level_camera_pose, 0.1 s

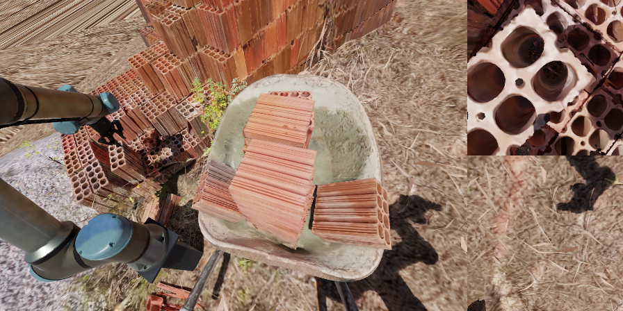R 657 235 -42, 20 87 44, -90 -1 45, 88. L -738 610 602, -3 100 3, 28 -2 96, 42. Camera 1041, -18 81 56, 97 22 0
R664559239520587544410499545088 L315652400497600503528498596042

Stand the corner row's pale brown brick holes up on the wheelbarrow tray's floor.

L305657389497600504530497595042
